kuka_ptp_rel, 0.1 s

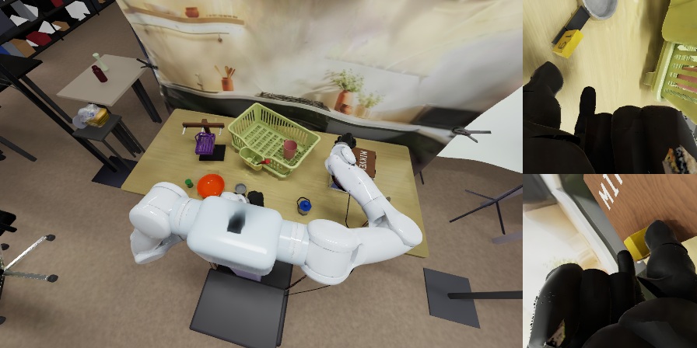R joints -46 -33 32 -99 -78 12 43, 573 -353 227, 23 -28 -93, -96 7 -26, 28, tips 12 -121 208, 9 -167 191, -4 -126 111, 10 -126 101, 20 -115 89. L joints 109 -62 -48 -132 133 -38 -33, 250 55 85, 9 30 -95, 62 -76 -18, 33, tips 6 135 199, 15 173 190, -1 135 104, 16 126 89, 28 121 85. Camera -138 -92 1042, 50 12 -86, 24 -97 0

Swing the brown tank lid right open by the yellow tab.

R: PTP_REL {A1 -0.15, A2 -0.14, A3 -0.10, A4 0.47, A5 -0.11, A6 0.16, A7 -0.52}
R: GRIP(31.0)
L: GRIP(32.0)
